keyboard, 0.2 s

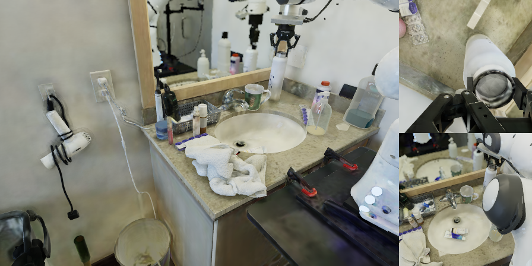R 407 265 1185, 0 100 1, -89 0 45, 49. Camera 505, 0 52 85, 100 -1 0

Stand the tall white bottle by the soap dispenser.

> d6 r22 s12 x40
